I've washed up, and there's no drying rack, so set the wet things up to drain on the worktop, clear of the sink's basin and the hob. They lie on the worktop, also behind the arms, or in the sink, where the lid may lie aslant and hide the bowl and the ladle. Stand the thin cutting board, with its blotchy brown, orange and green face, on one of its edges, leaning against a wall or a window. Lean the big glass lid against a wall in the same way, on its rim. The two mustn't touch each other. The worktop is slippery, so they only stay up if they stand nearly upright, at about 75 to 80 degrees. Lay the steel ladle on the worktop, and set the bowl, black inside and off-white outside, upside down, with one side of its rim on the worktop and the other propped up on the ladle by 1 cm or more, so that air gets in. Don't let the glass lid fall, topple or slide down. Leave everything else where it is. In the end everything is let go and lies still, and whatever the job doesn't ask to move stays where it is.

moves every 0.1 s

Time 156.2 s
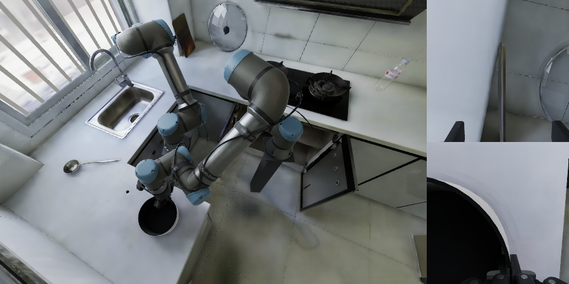C559 R436710296496600496542506591005 L413669596545511589588479458087

R473470499510505517495
R465455497512507522495
R466451496510507522495
R476461497507505516495
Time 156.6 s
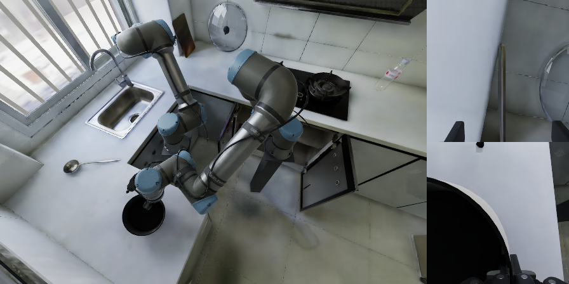C559 R425696295472595510547504588005 L413669596545511589588479458087

R489479498503502508495
R496492499
R499497500
R499497500
R499497500
R499497500
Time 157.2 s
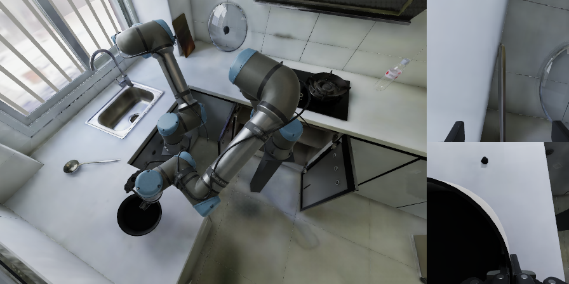C559 R424693295468594512548505588005 L413669596545511589588479458087

R499498500
hold
R497498501500502502495
R491496502502506505495
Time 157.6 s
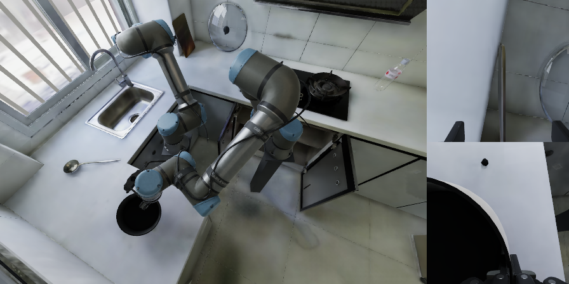C559 R423693295468594512548505587005 L413669596545511589588479458087

R482491504504512511495
R473486505505517516495
R468481505505520522495
R465473504504523526495
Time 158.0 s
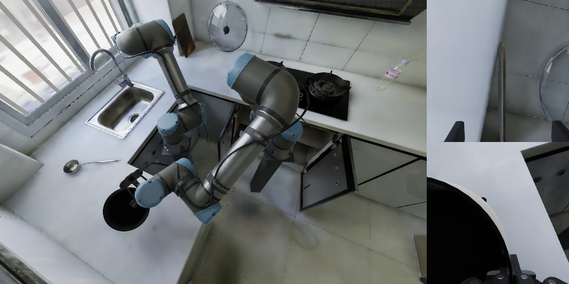C559 R413686297452583527565513575005 L413669596545511589588479458087

R466467502502523529495
R468461500500523531495
R473460497499521532495
R479460495498518531495
